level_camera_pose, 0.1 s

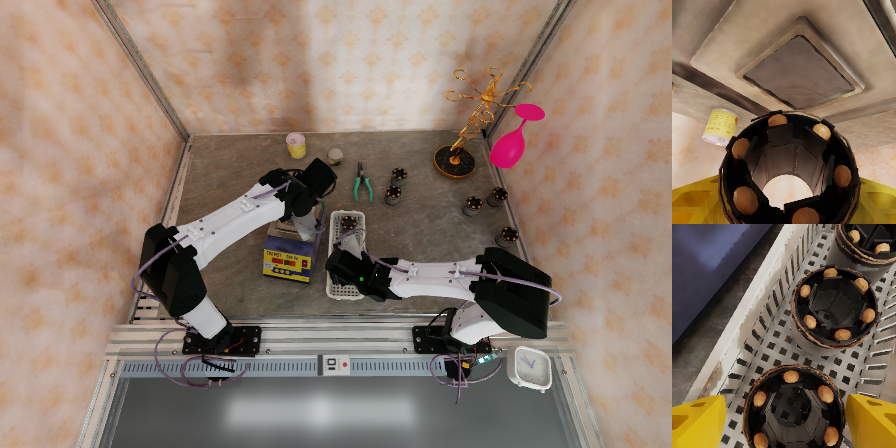R 29 798 318, -25 77 59, 92 0 39, 64. L -121 676 442, -24 81 54, -83 12 -55, 48. Camera 852, 0 87 49, 100 0 0
R507699329475577559592500539064 L470669361476581554417512445048

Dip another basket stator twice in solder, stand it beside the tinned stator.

R508700329476578558592500539063 L470660360483578560416520450006
